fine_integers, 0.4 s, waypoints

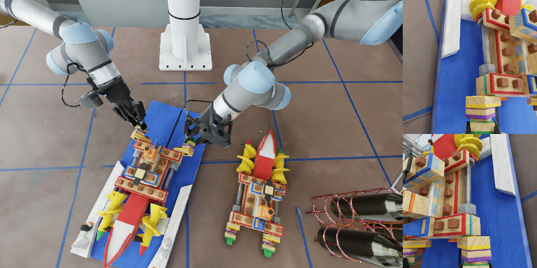R 493 -161 126, 51 38 -78, -28 -78 -56, 32. L 556 14 123, 17 -52 -84, -31 -83 46, 31. Camera 795 8 705, -42 7 -91, 6 100 5
49296,-16127,12555,-24918,5815,-5851,3173,55586,1401,12328,25739,-3511,3405,3147

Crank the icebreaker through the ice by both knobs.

50470,-15948,8213,-24958,5756,-5826,25,56542,410,8089,25758,-3485,3360,8
